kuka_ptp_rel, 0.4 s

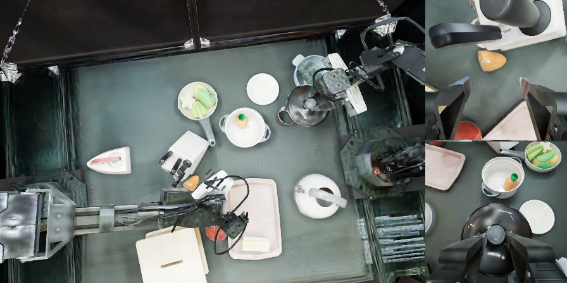R joints -72 -18 48 40 65 -105, 175 -278 136, -16 55 -82, 96 26 -1, 26. L joints -6 26 -4 9 77 41, -5 42 78, 16 13 -98, 64 -77 0, 61. Camera 12 0 820, 14 -1 -99, -13 -99 -1

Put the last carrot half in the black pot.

R: GRIP(0.0)
L: PTP_REL {A1 0.55, A2 -0.15, A3 1.99, A4 -0.17, A5 -1.69, A6 0.64}
L: GRIP(62.4)
